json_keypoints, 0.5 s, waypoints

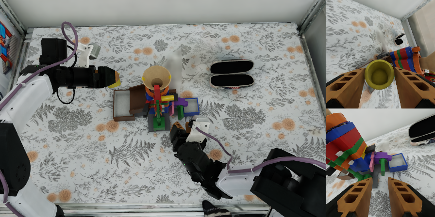R 300 -60 68, 91 21 -36, 7 -93 -36, 29. L 439 167 143, 35 -72 -60, -37 -69 62, 54. Camera 5 -2 845, 42 0 -91, -1 -100 -1
{"right": {"points": [190.6, -85.6, 111.8, 297.7, -37.2, 77.4, 301.3, -83.0, 59.6]}, "left": {"points": [397.3, 253.5, 214.6, 425.2, 141.2, 165.8, 452.8, 192.5, 119.8]}}

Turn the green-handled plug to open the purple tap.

{"right": {"points": [190.6, -85.6, 111.7, 297.8, -37.2, 76.8, 301.3, -83.9, 58.9]}, "left": {"points": [410.3, 308.0, 131.1, 453.3, 201.0, 85.5, 501.7, 240.7, 81.1]}}
